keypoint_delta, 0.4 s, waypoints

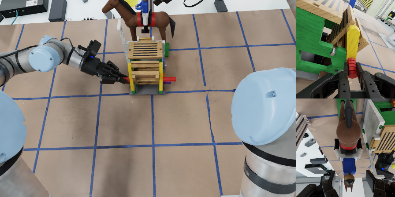R 6 480 617, -70 72 5, -7 0 -100, 65. L -136 678 389, 86 45 -22, -2 -42 -91, 20. Camera 791, -5 91 40, 100 5 0

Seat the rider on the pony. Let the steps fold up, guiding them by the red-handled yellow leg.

R491533394564548492504506503 L500500500501508518500492482
